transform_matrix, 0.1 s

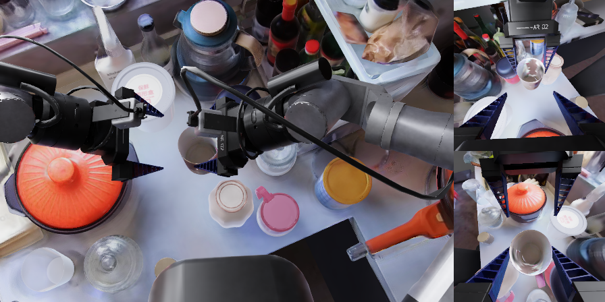R 379 17 215, 2 75 -66, 100 -3 0, 80. L 386 89 238, -2 -77 -64, -100 3 0, 103. Camera 132 -24 1060, 27 -2 -96, -6 -100 0
right matrix: 0.025 0.999 0.022 0.379 0.660 -0.033 0.751 0.017 0.751 -0.005 -0.660 0.215; gripper: 0.080
left matrix: -0.024 -0.999 -0.021 0.386 -0.640 0.032 -0.767 0.089 0.768 -0.005 -0.641 0.238; gripper: 0.103

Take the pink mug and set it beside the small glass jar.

right matrix: 0.024 0.999 0.025 0.381 0.656 -0.034 0.754 0.017 0.754 -0.002 -0.657 0.218; gripper: 0.062
left matrix: -0.024 -0.999 -0.021 0.385 -0.641 0.031 -0.767 0.089 0.767 -0.005 -0.642 0.238
